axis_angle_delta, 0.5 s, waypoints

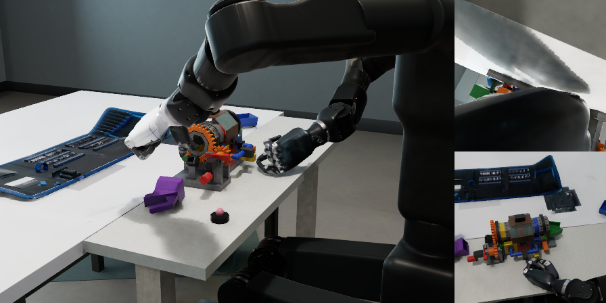R 415 7 18, 89 2 -45, -21 91 -37, 0, tips -33 95 165, -34 123 173, -33 94 115, -52 95 113, -70 99 108. L 461 287 113, 12 -61 -78, 99 14 5, 64, tips 3 80 166, 5 161 179, 14 99 111, 32 102 111, 50 107 111. Camera -226 1169 466, 50 -81 -30, -85 -53 0

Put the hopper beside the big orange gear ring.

right position: 0.0 0.0 0.1; rotation: -0.41 -0.20 0.89 0.8; index: 0.0 0.0 0.0
left position: 0.2 0.3 -5.6; rotation: -0.30 0.41 0.86 9.8; gripper: 7.0; thumb: 0.0 0.0 0.0; index: 0.0 -0.1 0.0
